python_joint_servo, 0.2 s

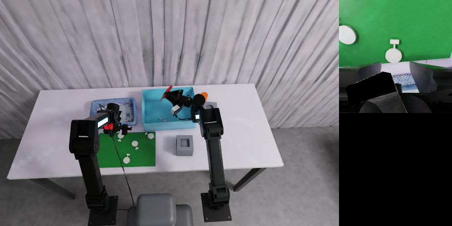R joints 4 151 92 78 -66 -74, 545 -43 205, 30 94 14, 8 12 -99, 26. L joints -4 119 72 -33 -2 2, 396 234 53, 17 0 -99, 9 100 2, 51. Camera -165 -30 1096, 55 -3 -83, -3 -100 1
right.servo_j([0.071, 2.640, 1.600, 1.362, -1.146, -1.299])
right.gripper.move(0.026)
left.servo_j([-0.063, 2.083, 1.250, -0.581, -0.032, 0.042])
left.gripper.move(0.051)

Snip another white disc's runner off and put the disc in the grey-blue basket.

right.gripper.move(0.025)
left.servo_j([-0.060, 2.108, 1.235, -0.531, -0.012, 0.078])
left.gripper.move(0.052)
